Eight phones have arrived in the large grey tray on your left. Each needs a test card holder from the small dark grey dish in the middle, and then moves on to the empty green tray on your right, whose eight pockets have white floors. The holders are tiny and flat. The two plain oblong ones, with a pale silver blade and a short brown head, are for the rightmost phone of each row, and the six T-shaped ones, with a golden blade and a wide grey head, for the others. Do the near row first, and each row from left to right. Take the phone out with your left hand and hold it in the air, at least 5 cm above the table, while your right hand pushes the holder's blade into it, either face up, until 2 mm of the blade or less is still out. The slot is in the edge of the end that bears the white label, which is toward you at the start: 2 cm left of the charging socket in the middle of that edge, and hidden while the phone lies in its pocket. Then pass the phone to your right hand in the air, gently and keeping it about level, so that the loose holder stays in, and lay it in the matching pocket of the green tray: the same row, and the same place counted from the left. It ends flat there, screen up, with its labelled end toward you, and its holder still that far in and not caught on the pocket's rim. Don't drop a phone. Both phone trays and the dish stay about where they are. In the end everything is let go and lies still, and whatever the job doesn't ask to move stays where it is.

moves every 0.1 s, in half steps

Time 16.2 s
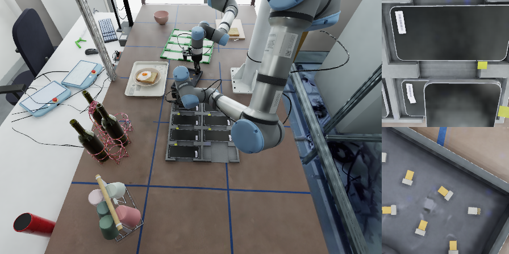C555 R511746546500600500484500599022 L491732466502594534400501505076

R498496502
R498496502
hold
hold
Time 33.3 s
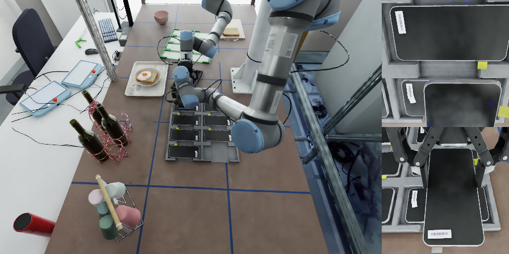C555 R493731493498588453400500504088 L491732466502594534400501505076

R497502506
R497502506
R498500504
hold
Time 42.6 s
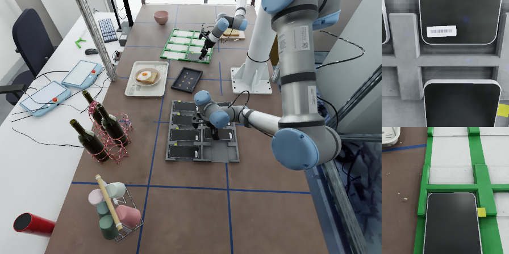C555 R518744595452588508518501598088 L539744410531595498504501600076

R473416444499464484500 L473392531500472498490
R456440412500442476460 L447418559500450498490
R443460385501422470460 L427442583500430498490
R431474364505408465460 L408466609500414498490
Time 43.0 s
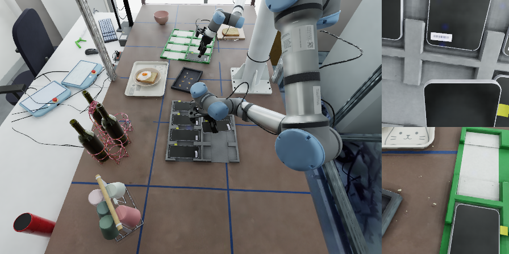C555 R514736586460592499497500600081 L534733416532595504486501599076

R424484354506400461490 L393482624502402498490
R421488347512394461460 L386492633502394498490
R419488345514392460460 L380496638502390498490
R419488347521394464471 L378498640502388498490
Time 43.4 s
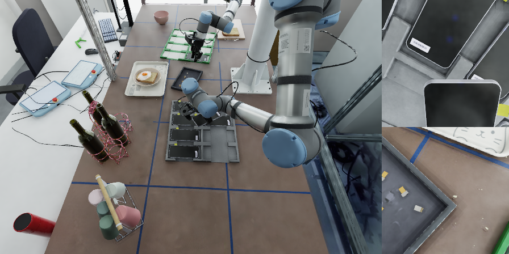C555 R505736568478597491455499589042 L520732432527595517446500584076

R420488349523394466471 L378500640504388498490
R427492362523404472482 L378500640504388498490
R432496376524412476500 L378500638504388498490
R447518403518432482500 L387500627504396500490
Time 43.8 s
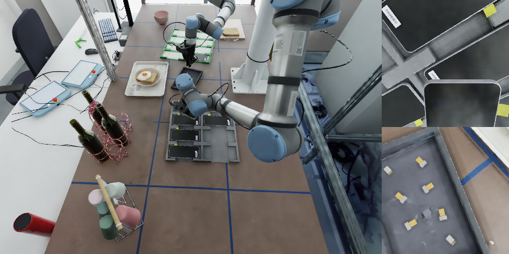C555 R497735553493600494425498567018 L508732446519594528417500555076

R459540425515448487500 L395500618504404500490
R473548452509468491500 L413500599504420500490
R485548471506480495500 L427500583504434500490
R492534483502490498500 L447502561502452500490
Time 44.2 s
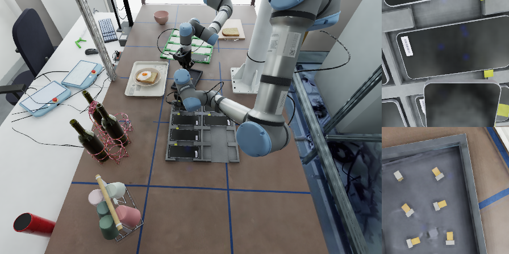C555 R492740545499600500413499550018 L495731461506594534401500517076

R497522490 L462502546502464500490
R501512492 L477502528500478500490
R501506494 L486502517500486500490
R502502496 L493502509500494500490
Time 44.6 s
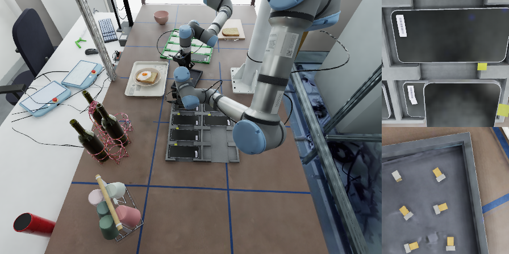C555 R491743544499600500412499548018 L491731465502594535400500506076

R502500496 L496502504
L498502502
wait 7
R500512500
R498526500
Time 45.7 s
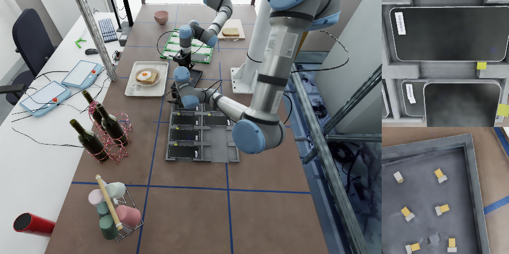C555 R492743544499600499412499548018 L491731465502594535400500505076

R498534500
R498540500
R498534500
R498526500
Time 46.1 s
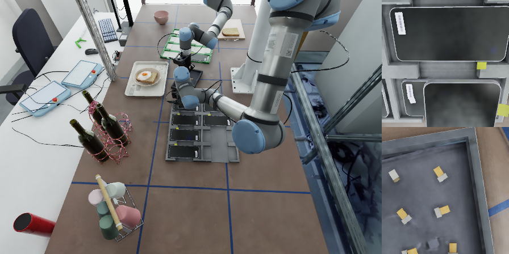C555 R492747544499600499412500548018 L491731465502594535400500505076

R498518502
R498510502
R498506502
R496504502
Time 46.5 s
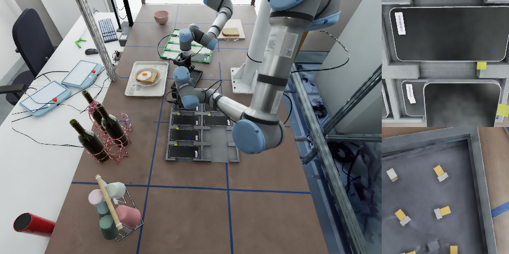C555 R492749544499600499412500548018 L491731465502594535400500505076

R496502502
R496502502
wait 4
R500500500502500500493
R500500500502500500493
R500500500502500500493
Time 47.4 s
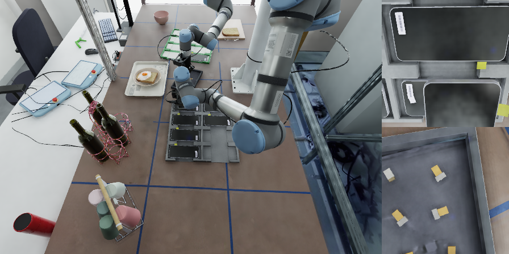C555 R491749544499600500412499548016 L491731465502594535400500505076

hold
hold
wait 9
R502488500
R502478500
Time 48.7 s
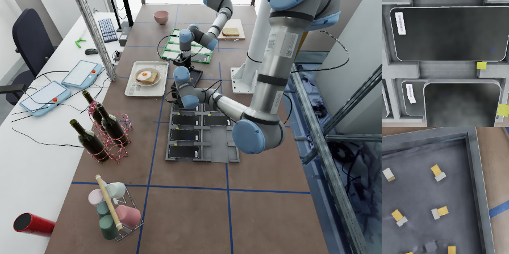C555 R491749544499600500412499548012 L491731465502594535400500505076

R503454488498496500500
R504434478498492500500
R507430441500480500500
R511428405500470500500
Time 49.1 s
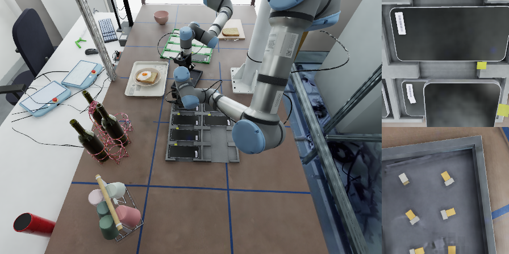C555 R492744542499600500411499546012 L491731465502594535400500505076

R517430362500458500500
R526432329500448500500
R525438321500444500500
R525440319500444500500
